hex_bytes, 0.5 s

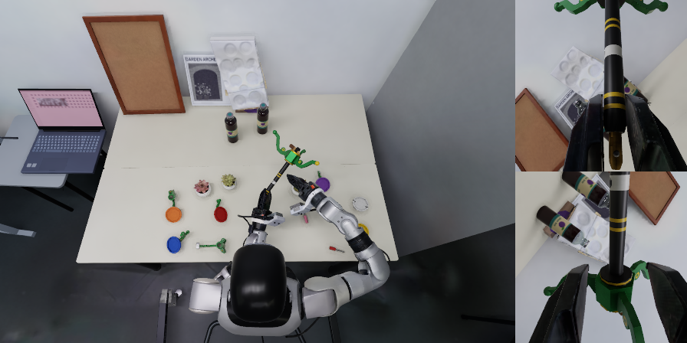R 121 796 370, -61 24 76, -56 -81 -19, 44. L 36 859 342, 24 -26 94, 68 73 2, 15. Camera 1030, 0 90 44, 100 -1 0

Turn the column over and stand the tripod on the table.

80C82597479D7F27D0759800800800800800800FFF
